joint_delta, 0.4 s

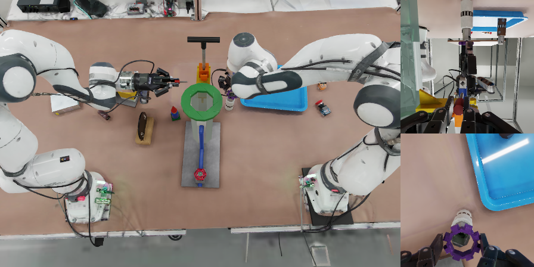R joints 45 9 1 -127 -1 138 68, 382 -136 141, 0 0 -100, -34 -94 -1, 52. L joints 13 16 -35 -140 -102 106 -22, 391 112 238, -5 -100 0, 100 -5 0, 14. Camera -194 11 1120, 37 1 -93, -3 -100 -2

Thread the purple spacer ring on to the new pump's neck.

R504507497508499499503460 L500500500500500500500486
